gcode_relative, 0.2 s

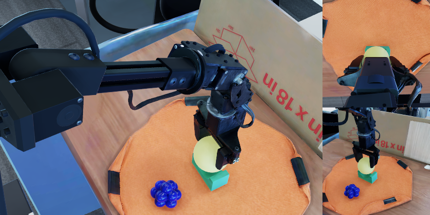R 311 31 73, 0 0 -100, -5 -100 0, 52. Camera 71 -219 580, 33 54 -78, 86 -52 0

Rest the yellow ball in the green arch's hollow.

G91 G1 X0.0 Y-0.7 Z-2.7 A0.0 B0.0 C0.0 S41.2
